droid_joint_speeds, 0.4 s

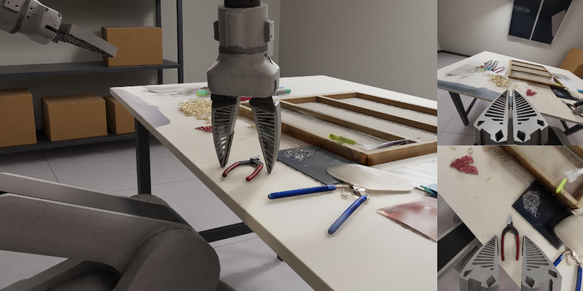R joints 25 -40 -129 -103 121 -52 -19, 477 -141 17, 10 9 -99, 67 -74 0, 67. L joints 154 17 -25 -167 -49 30 17, 371 264 159, 90 -5 -42, 4 -98 21, 8. Camera 107 -775 249, 43 86 -27, 89 -45 0

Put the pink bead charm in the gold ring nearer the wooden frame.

[0.03, -0.01, 0.00, -0.01, 0.02, -0.02, 0.00, 0.43, -0.07, 0.05, -0.10, -0.01, -0.14, 0.14, 0.04, 0.92]
